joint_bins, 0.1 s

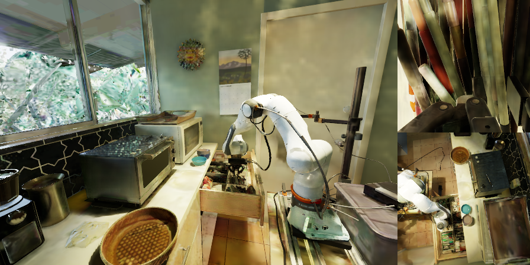R joints -33 37 -15 -118 21 153 18, 372 -441 -138, -1 0 -100, 99 13 -1, 24. Camera 202 768 495, 36 -91 -21, -93 -36 -4

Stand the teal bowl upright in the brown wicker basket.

129 124 126 127 127 125 129 97
